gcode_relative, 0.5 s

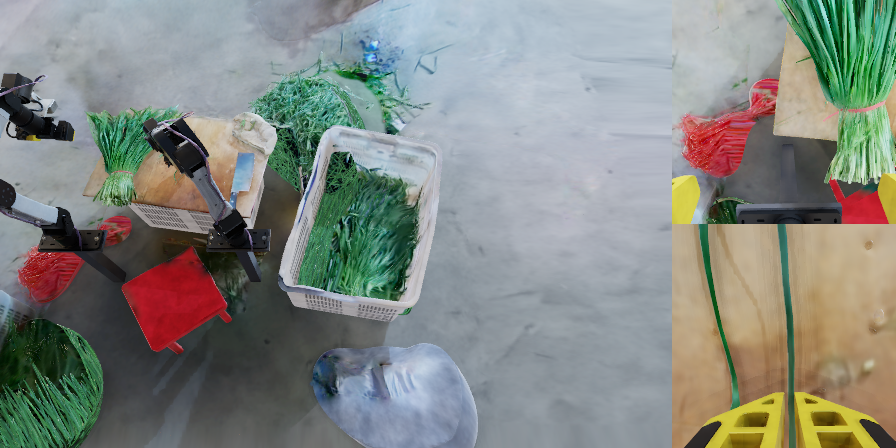R 310 -63 23, 30 -6 -95, -14 -99 2, 5. L 243 277 252, 24 0 -97, -1 -100 0, 93. Camera -618 -603 1333, 46 0 -89, -1 -100 0

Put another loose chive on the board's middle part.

T1 G91 G1 X-0.4 Y0.5 Z-0.3 A-0.2 B0.1 C0.0 S19.5
T2 G91 G1 X0.0 Y0.0 Z0.0 A0.0 B0.0 C0.0 S94.4
